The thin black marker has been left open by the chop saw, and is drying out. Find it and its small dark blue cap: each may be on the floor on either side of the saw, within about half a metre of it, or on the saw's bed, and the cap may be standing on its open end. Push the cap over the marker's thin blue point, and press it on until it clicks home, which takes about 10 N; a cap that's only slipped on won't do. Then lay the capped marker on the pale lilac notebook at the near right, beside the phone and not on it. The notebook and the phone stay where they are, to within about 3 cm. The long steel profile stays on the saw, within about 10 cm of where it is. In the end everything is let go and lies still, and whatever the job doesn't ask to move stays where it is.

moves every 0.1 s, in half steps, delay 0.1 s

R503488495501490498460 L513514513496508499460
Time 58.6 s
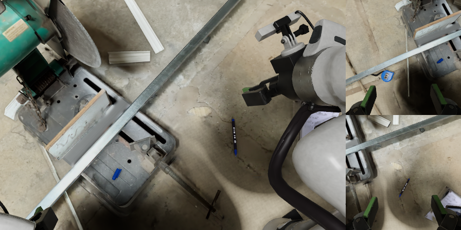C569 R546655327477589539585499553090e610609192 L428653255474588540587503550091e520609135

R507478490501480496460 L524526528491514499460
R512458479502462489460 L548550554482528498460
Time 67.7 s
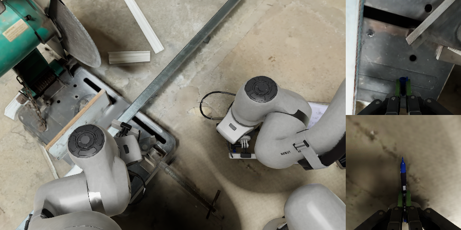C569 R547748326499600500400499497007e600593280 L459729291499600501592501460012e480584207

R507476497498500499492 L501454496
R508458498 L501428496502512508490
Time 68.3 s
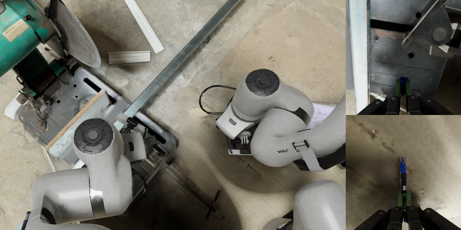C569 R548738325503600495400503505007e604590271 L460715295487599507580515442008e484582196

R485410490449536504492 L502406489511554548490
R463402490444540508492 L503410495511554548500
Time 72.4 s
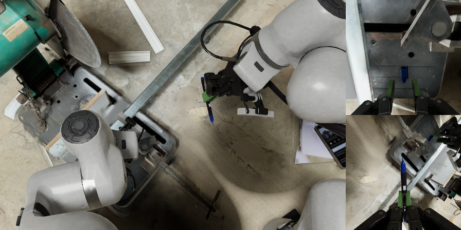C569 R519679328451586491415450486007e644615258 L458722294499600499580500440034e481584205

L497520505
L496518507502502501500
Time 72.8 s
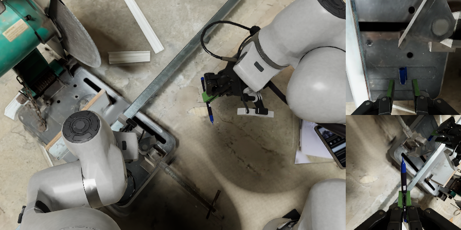C569 R519679328451586491415450486007e644615258 L458724293500600498580499440034e481584207

L496518509506502502500
L495520511506502502500
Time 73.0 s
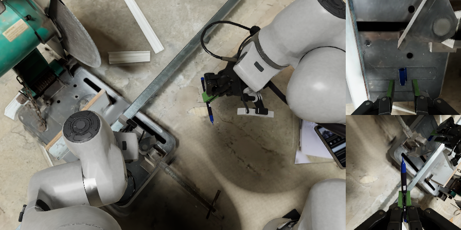C569 R519679328451586491415450486007e644615258 L458725293500600497579499439034e480584208

L496522509506502502500
L496520509506500502500
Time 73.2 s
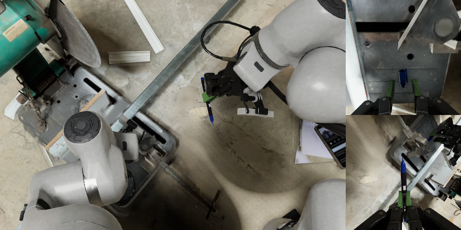C569 R519679328451586491415450486007e644615258 L458726294500600498579499439034e480585209

L496520509506500502500
L497520508506500502500
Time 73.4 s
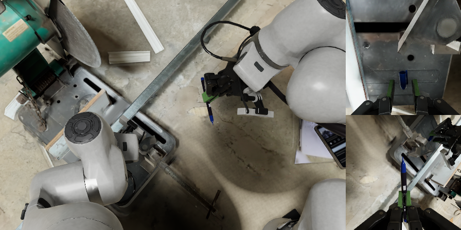C569 R519679328451586491415450486007e644615258 L458727294500600498579499439034e480585210

L497520508506500502500
L497520508506500502500
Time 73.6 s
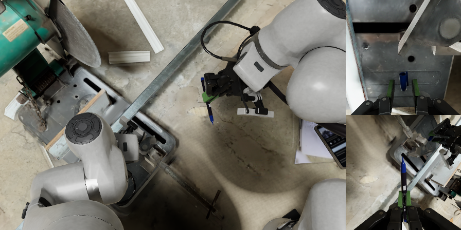C569 R519679328451586491415450486007e644615258 L458728294500600498579499439034e480585210

L497520508
L497520508
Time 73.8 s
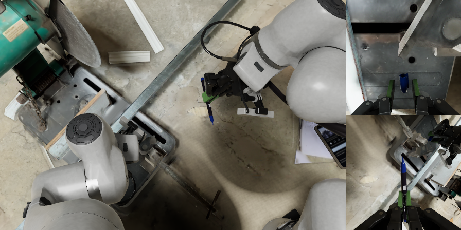C569 R519679328451586491415450486007e644615258 L458729294500600498579499439034e480586211

L498524506
L500500500500500500500
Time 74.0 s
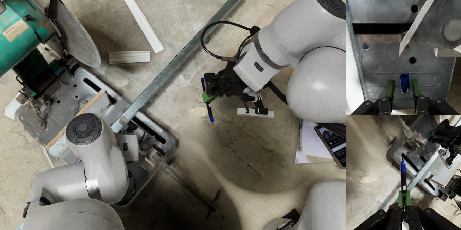C569 R519679328451587491415450486007e644615258 L457729294500600498579499439034e480586211

hold
hold
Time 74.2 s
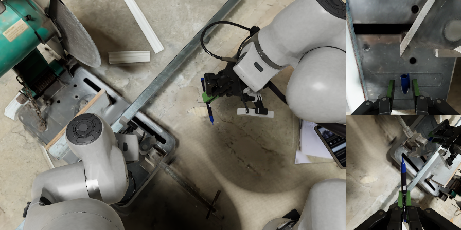C569 R519680328451587491415450486007e644615258 L457729294500600498579499439034e480586211

hold
L500500500500500500466
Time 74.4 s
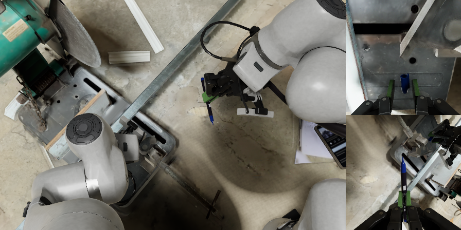C569 R519680328451587491415450486007e644615258 L457729294500600498579499439034e480586211

L500498500500500500466
L500500500500500500469
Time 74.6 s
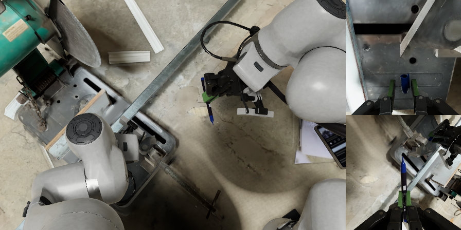C569 R519679328451587491415450486007e644615258 L457729294500600498579499439021e480586211

L501500498500500500480
L500500500500500500488
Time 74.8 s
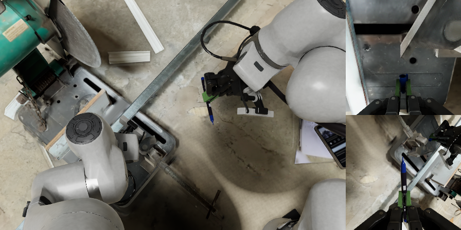C569 R519679328451587491415450486007e644615258 L457729294500600498579499439012e480586211

L500500500500500500488
R499498504 L500476500500500500488
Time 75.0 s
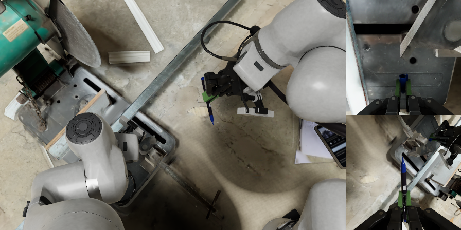C569 R519679328451587491415450486007e644615258 L457729294500600498579499439012e480586211

R499498509 L500452500
R499500509 L506408502
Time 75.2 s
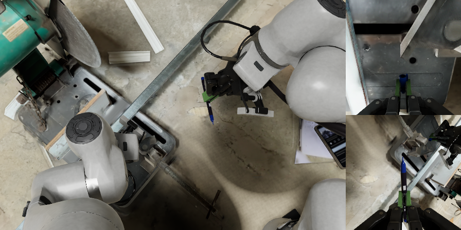C569 R519679329451587491415450486007e644615258 L457728294500600497579499439012e480585210

R498500506 L512370501
R498502503 L546350499
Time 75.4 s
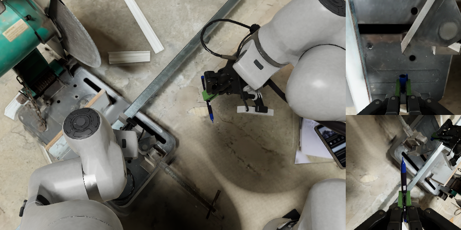C569 R519679329451587491414450486007e643615258 L458721295500600496579498439012e481584206

L580346495
L613372493502494494490
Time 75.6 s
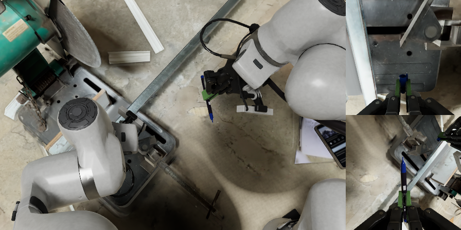C569 R519679330451587491414450486007e643614259 L461710296500600497578498437012e483583199

L628402492498486484490
L618432492492476468490
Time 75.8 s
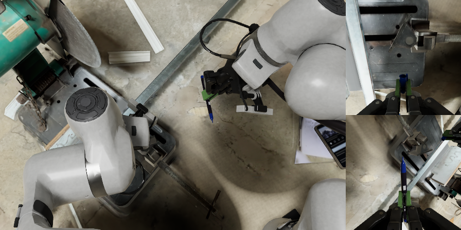C569 R519679330451587491414450486007e643614259 L471701295504600497578495438012e485582193

L601450493488468456490
L586460497485462447490
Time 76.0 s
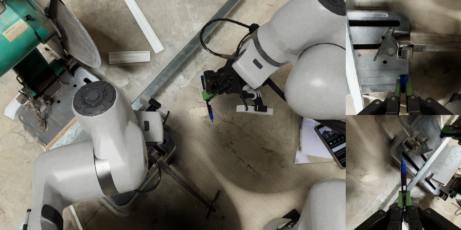C569 R519679330451587491414450486007e643614259 L481697294515599495581484443012e486582190

L578462502484460444490
L575462507484462441490
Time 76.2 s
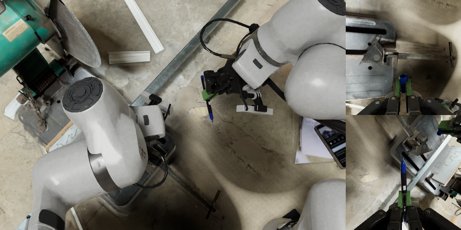C569 R519679330451587491414450486007e643614259 L490693294535594493582466455012e485582190

L575464509484464441490
L575466509482466440490
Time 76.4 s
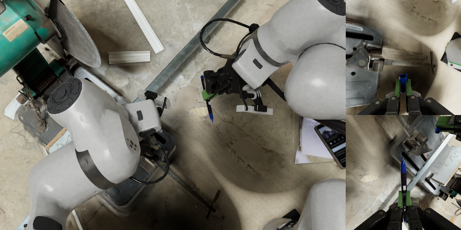C569 R519679330451587491414450486007e643614259 L496690294550586494579451463012e484582191

L575468509482466440490
L574470508482466440490
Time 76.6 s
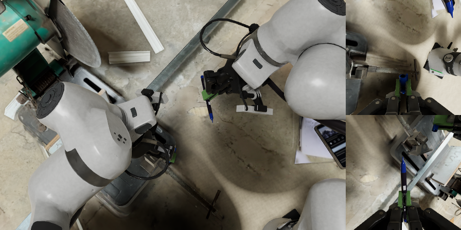C569 R519679330451587491414450486007e643614259 L502687294561579494574440470012e484582192

L574470508481464442490
L573474510481464442490
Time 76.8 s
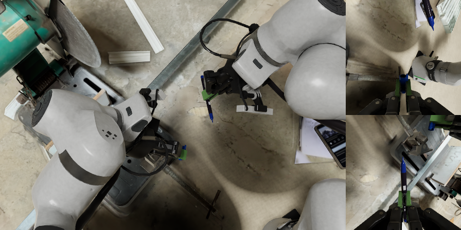C569 R519679330451587491414450486007e643614259 L508684295574567497565428478012e483582194

L573478510479464441490
L565484517480466443490
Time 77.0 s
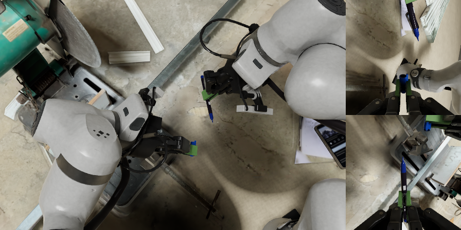C569 R519679330451587491414450486007e643614259 L515680297584554502554417486012e483582196

L557492526479468448490
L541502532481472456490
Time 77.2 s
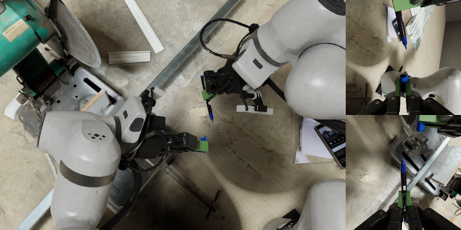C569 R519679330451587491414450486007e643614259 L521677299592538508539408495012e482582199

L529510536482476462490
L516518534487484477490
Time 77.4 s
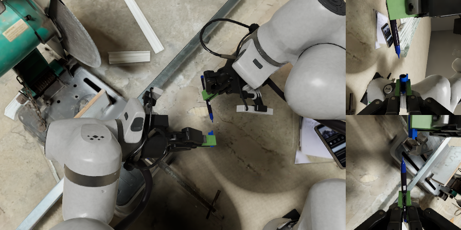C569 R519679330451587491414450486007e643614259 L524676302595529512529404500012e482583202

L505522532489490488490
L497520522492494497490
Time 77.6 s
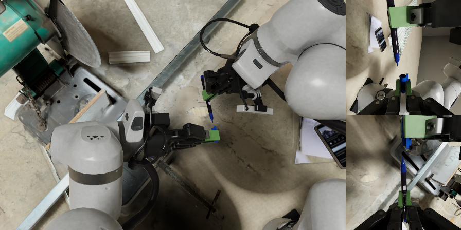C569 R519679330451587491414450486007e643614259 L525677304596525514525403501012e481584205

L496516514493498500490
L494516506494498501490
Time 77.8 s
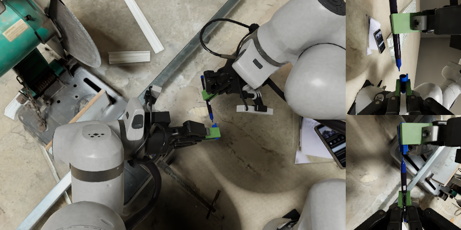C569 R519679330451587491414450486007e643614259 L525677306596525514525403501012e481584206

L493516503493498503490
L493518500493498503490
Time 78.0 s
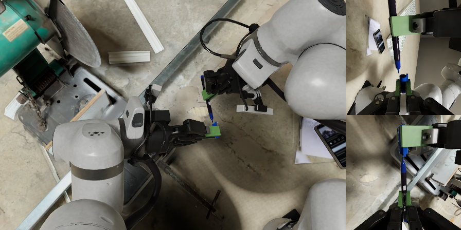C569 R519679330451587491414450486007e643614259 L525677306596525514525403501012e481584206

L493518500493498503490
L494518498493498503490
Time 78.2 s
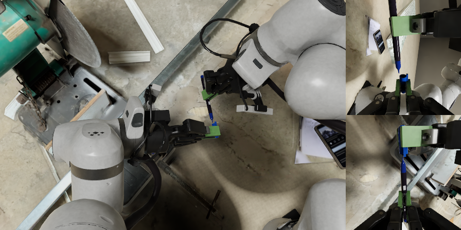C569 R519679330451587491414450486007e643614259 L525677306596525514525403502012e481584206

L496514499493498503490
L498510499
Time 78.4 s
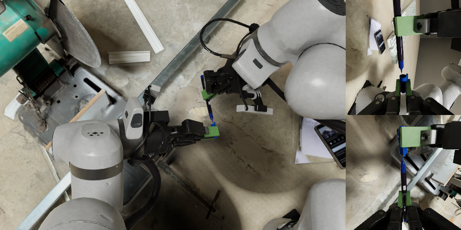C569 R519679330451587491414450486007e643614259 L525678306596525515525403503012e481584207

L498506499
hold
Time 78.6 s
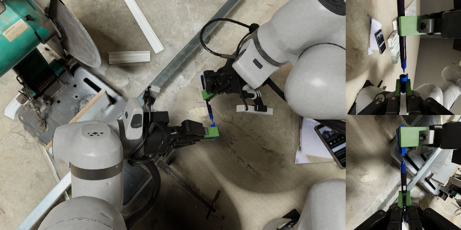C569 R519679330451587491414450486007e643614259 L525679306596525514525403504012e481584207

hold
hold
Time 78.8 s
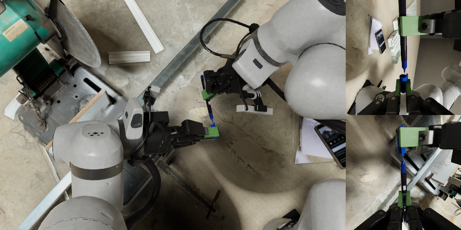C569 R519679330451587491414450486007e643614259 L524679306596525515525403504012e481584207

hold
hold
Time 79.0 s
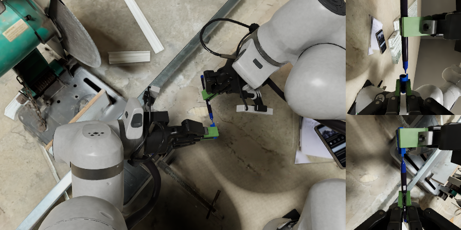C569 R519679330451587491414450486007e643614259 L524679306596526515525403505012e481584207

hold
L499498497
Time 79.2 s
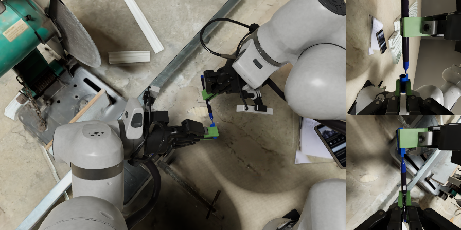C569 R519679330451587491414450486007e643614259 L524679306595526515525403505012e481584207

L502494497
L504490498
L503490499
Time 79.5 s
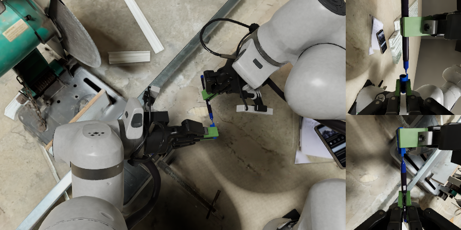C569 R519679330451587491414450486007e643614259 L524679306595526515526403505012e481584207

L501492498
L501496503
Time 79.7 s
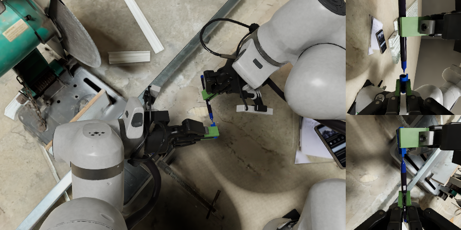C569 R519679330451587491414450486007e643614259 L525678306595526515526403505012e481584206

L499498504
L499498509
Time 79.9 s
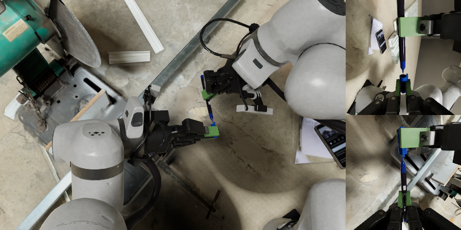C569 R519679330451587491414450486007e643614259 L525678306595526515526403505012e481584206

L499500512
L498500513
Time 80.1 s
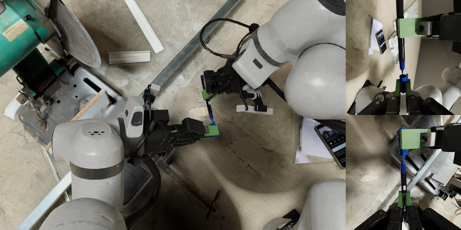C569 R519679330451587491414450486007e643614259 L524678307595526515526404505012e481584206

L498504513
L499504516
